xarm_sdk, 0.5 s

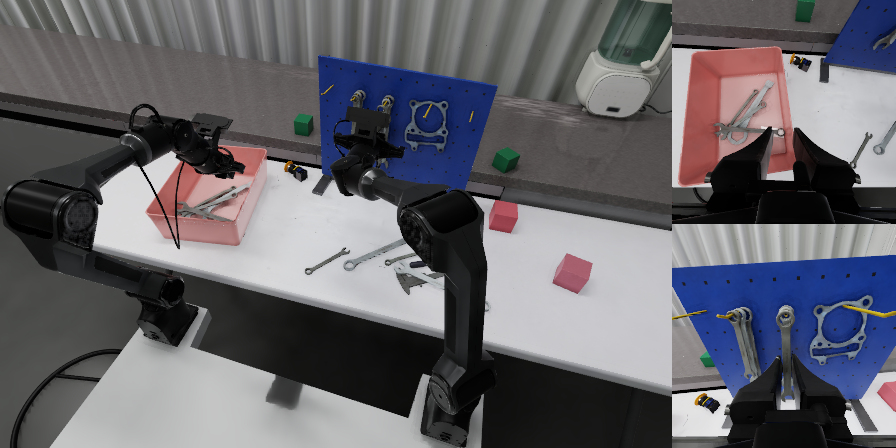R 470 -25 271, 99 -4 -15, -4 -100 -1, 11. L 300 298 203, 57 1 -82, 1 -100 0, 26. Camera -303 -180 765, 66 22 -72, 32 -95 0
right.set_servo_cartesian([470.0, -24.6, 271.1, -177.4, -81.6, -5.0])
right.set_gripper_position(90)
left.set_servo_cartesian([299.7, 297.8, 202.9, -179.7, -35.0, 0.4])
left.set_gripper_position(222)

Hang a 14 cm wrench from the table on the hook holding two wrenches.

right.set_servo_cartesian([488.3, -22.5, 267.4, -170.6, -81.7, -13.2])
right.set_gripper_position(0)
left.set_gripper_position(225)
